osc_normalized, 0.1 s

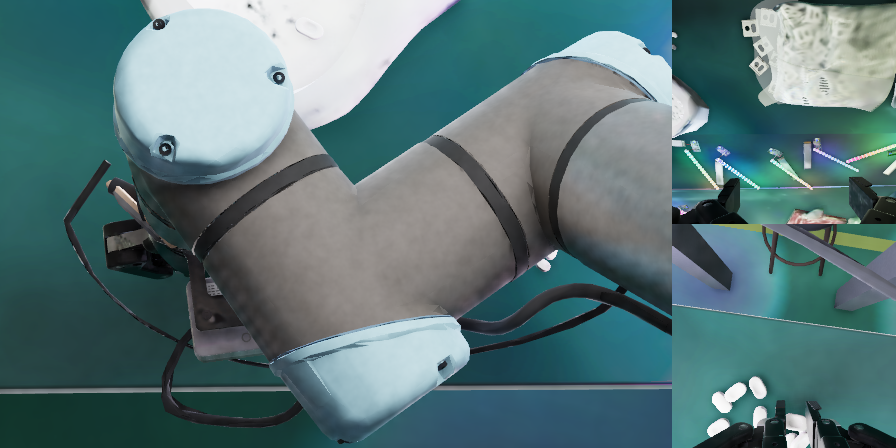R 276 56 31, 0 0 -100, -15 99 0, 20. L 371 362 418, 47 0 -88, -1 100 0, 87. Camera 96 41 790, 27 -8 -96, 0 -100 9

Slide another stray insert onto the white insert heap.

[0.000, 0.010, -0.006, 0.000, 0.000, -0.016, 1.00, 0.000, 0.000, 0.000, 0.000, 0.000, 0.000, -0.99]
